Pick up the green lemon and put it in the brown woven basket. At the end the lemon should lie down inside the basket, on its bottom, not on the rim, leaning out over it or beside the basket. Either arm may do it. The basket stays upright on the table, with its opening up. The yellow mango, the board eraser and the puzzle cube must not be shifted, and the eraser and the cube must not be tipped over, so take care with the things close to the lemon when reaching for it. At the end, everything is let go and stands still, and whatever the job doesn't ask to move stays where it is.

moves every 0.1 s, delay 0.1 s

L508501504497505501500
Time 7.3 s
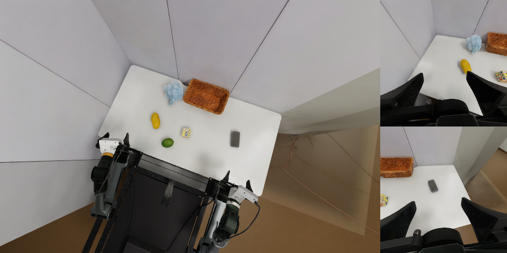C579 R560705225540556573589495455100 L399707281499558581600504498100

L516503508493511502500
L532506513488521503500
L545506517485528504500
L555508516484532505500
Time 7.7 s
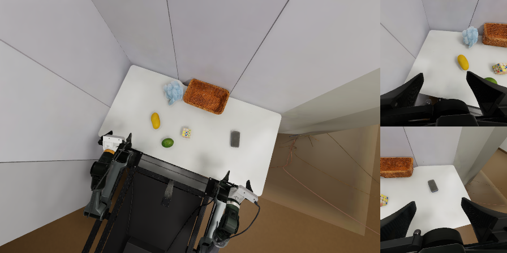C579 R560705225540556573589495455100 L404709284507567574599506484100

L559510513483533505500
L563515506483533506500
L565519500484533507500
L565525492485531508500
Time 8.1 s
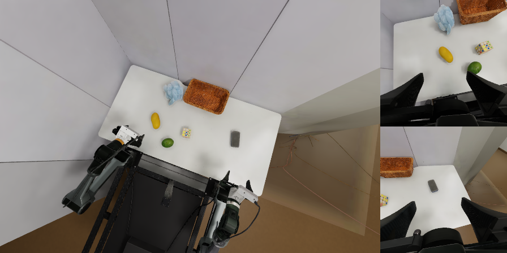C579 R560705225540556573589495455100 L423715286525583550584506447100

L563529487485530509500
L562536478486530510500
L561541472486530510500
L550542471489525508500
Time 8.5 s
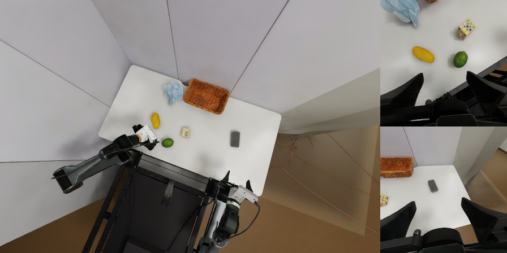C579 R560705225540556573589495455100 L443727281525594524560504420100

L540539474492520507500
L527531482495512504500
L518524489497507501500
L510513495498503499500
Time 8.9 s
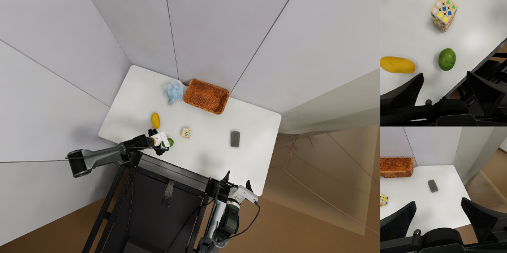C579 R560705225540556573589495455100 L454740274519598509541501409100

L505507496
L502504497
L502503497
L501503497
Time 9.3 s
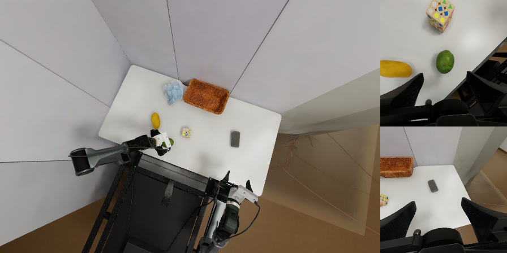C579 R560705225540556573589495455100 L456742273520598508540500408100

L501503498
L501502498
L501501499
hold
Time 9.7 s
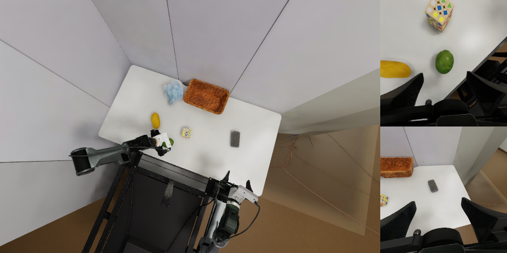C579 R560705225540556573589495455100 L456742273520598508540499408100

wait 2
L504515501
L509529503
L512540504
L513543505
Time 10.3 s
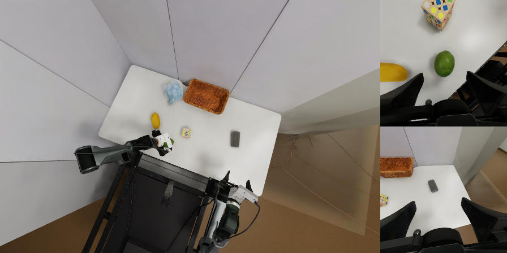C579 R560705225540556573589495455100 L457749273519598507540499408100

L512537505
L510530504
L507519503
L504511502
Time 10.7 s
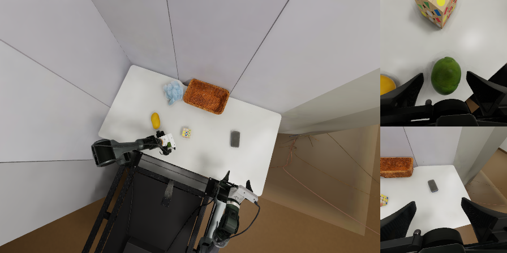C579 R560705225540556573589495455100 L461761274520598507540499408100

L502505501
L500502500
hold
hold
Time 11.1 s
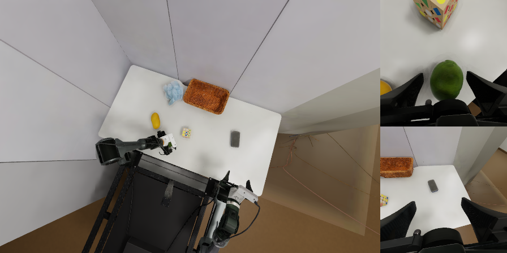C579 R560705225540556573589495455100 L462763274520598507540499408100

L499501500500500501460
L499501500500500501460
L500500500500500501460
L500500500500500500460
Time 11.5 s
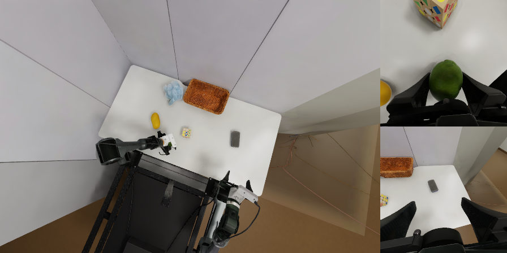C579 R560705225540556573589495455100 L462763274520598507540499408063

L500500500500500500460
L500500500500500500460
L500487500501501500460
L501474500
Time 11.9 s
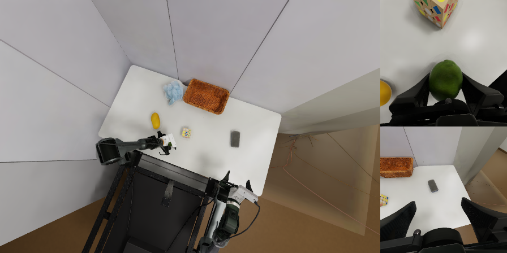C579 R560705225540556573589495455100 L462763274520598507540499408061

L508454509
L516440518500499499490
L528441533501495497490
L535448543501492495490
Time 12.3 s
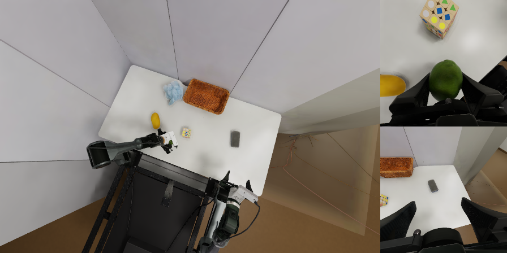C579 R560705225540556573589495455100 L465750277520598508540499408059

L540458550502490493460
L542467553501489493460
L543475553500488493460
L545477554500488492490
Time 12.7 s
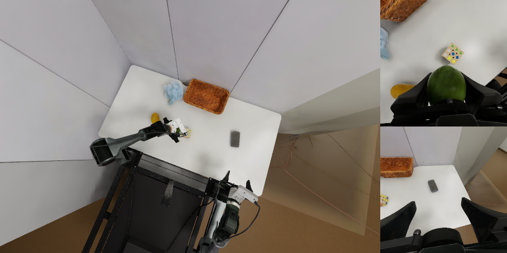C579 R560705225540556573589495455100 L480737294526596513550498413058

L546479555500487492490
L546480556500487492490
L546483557500487492490
L546485557500487492490
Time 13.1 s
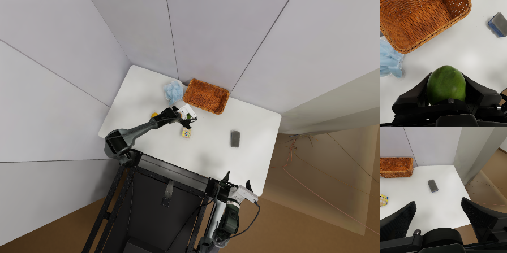C579 R560705225540556573589495455100 L496731313532593518560495420056

L546488557500487492490
L546490558500487492490
L545495558501487492490
L544500559501487492490
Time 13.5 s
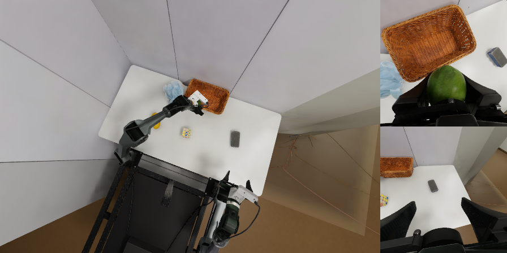C579 R560705225540556573589495455100 L511730329536590523569490428055

L536507551501488493490
L528512543501489494490
L516512529501492496490
L509509520501494497490
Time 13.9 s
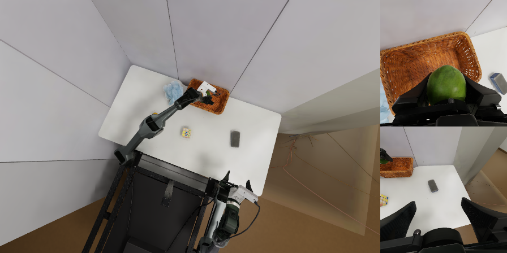C579 R560705225540556573589495455100 L526734346540587528577485437055

L502501512501497498490
L499494508
L497490505
L497489505
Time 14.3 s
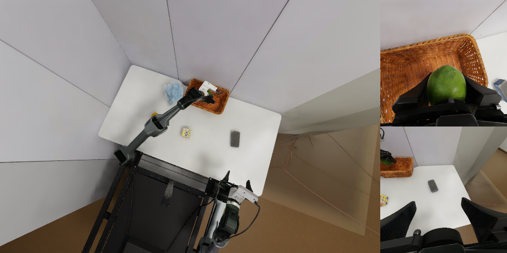C579 R560705225540556573589495455100 L529740350540587530579484440055

L497489505
L497489505
L498488504
L499490503
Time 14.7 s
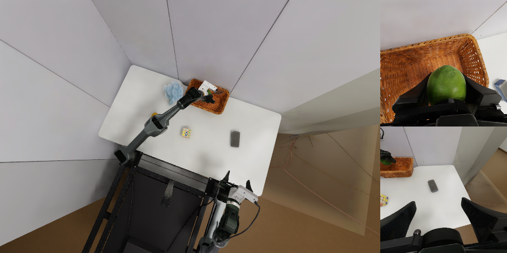C579 R560705225540556573589495455100 L528739350540587530579484441055

L501493502
L502497501
hold
L500504499
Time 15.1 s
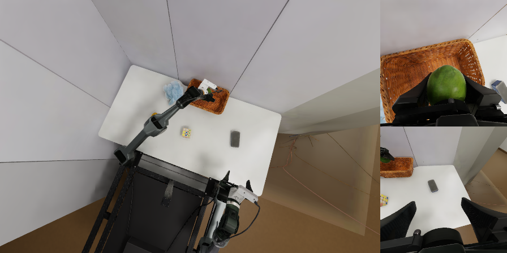C579 R560705225540556573589495455100 L529735351542585532579483441055

L498508498
L498508498
L499506499
L500503499
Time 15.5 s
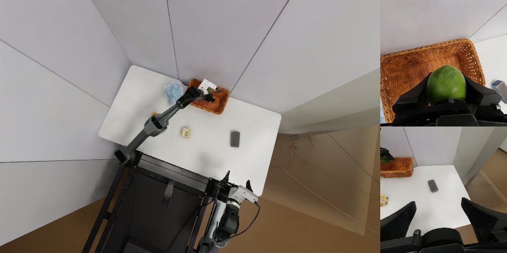C579 R560705225540556573589495455100 L528737351541586531579484441055

hold
L501498500
L500498500
L503510508501498498490
L505524515502497496490
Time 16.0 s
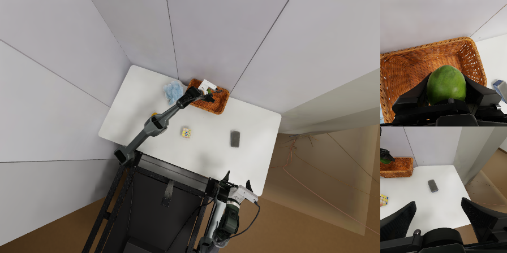C579 R560705225540556573589495455100 L528738351541586531579484441055

L506537516503496494490
L504547514503496494490
L503539509503497495490
L504523507503498495490
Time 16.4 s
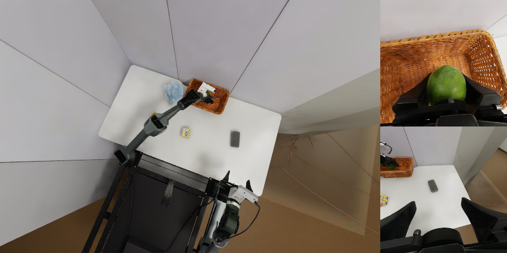C579 R560705225540556573589495455100 L528753354541585533581482444055

L505507506503499495490
L504503505502500496490
L502502503
L501500502
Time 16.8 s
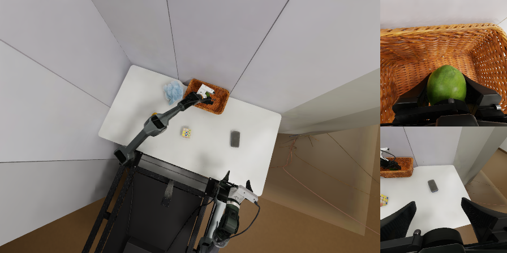C579 R560705225540556573589495455100 L529757355543583535581481444055

L501500502
L501500502
L501499502
L501499502
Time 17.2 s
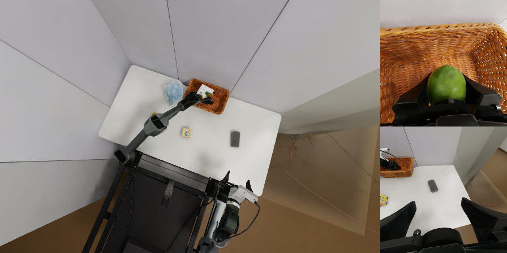C579 R560705225540556573589495455100 L529758355544583535581481444055

hold
hold
hold
hold
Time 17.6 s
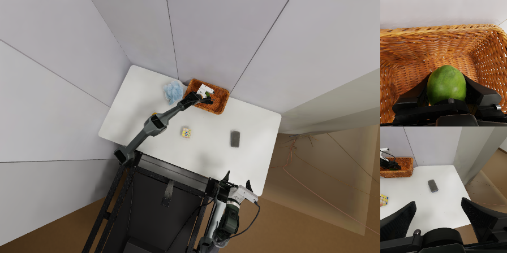C579 R560705225540556573589495455100 L529758355544582535581480444055

hold
L500499500501500500540
L500499500501500500540
L497492497500500500537
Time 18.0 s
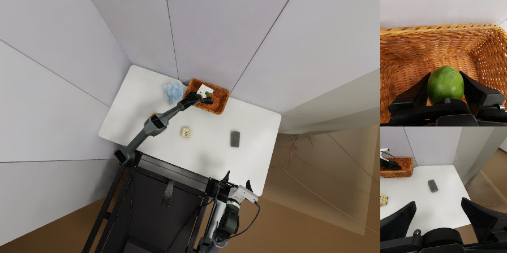C579 R560705225540556573589495455100 L529758355544582535581480444073

L494485494500500500517
L485470487
L478458482
L474451478
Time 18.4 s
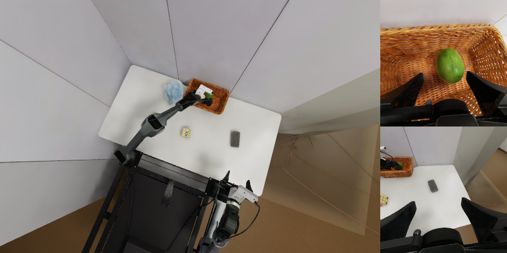C579 R560705225540556573589495455100 L525753352544583534581481444099

L474448478
L477457481
L481466484
L488482490
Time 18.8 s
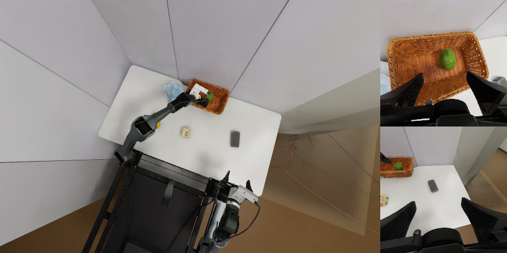C579 R560705225540556573589495455100 L517736346545582536581480444099

L494494495
L497501497
L498504498
L498503498
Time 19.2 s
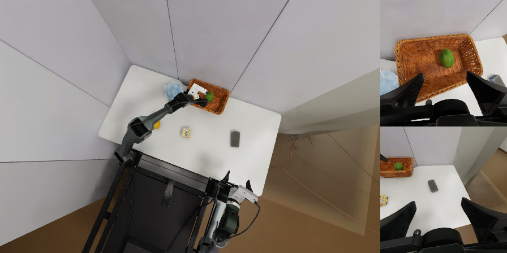C579 R560705225540556573589495455100 L516732344546581536580480444099

L498503498
L498503498
L498502499
L499501499
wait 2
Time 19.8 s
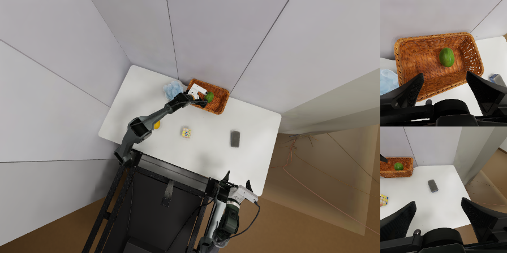C579 R560705225540556573589495455100 L515733344545582535581480444099

hold
hold
hold
hold
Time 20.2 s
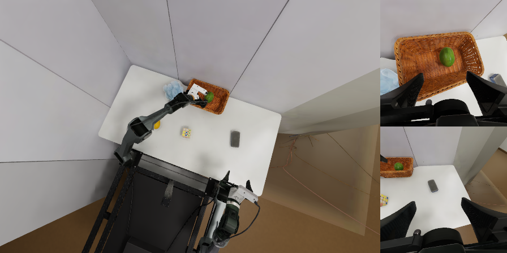C579 R560705225540556573589495455100 L515733344545582535581480444099

hold
hold
hold
hold
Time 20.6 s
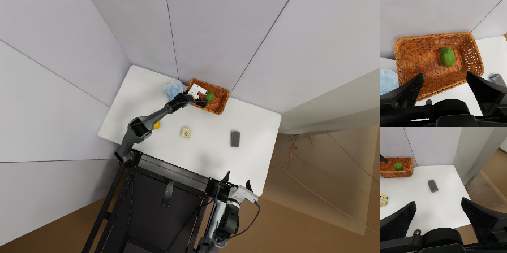C579 R560705225540556573589495455100 L515733344545582535581480444099

hold
hold
hold
hold
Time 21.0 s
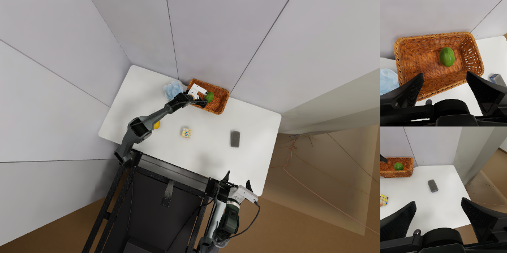C579 R560705225540556573589495455100 L515733344545582535581480444099

done
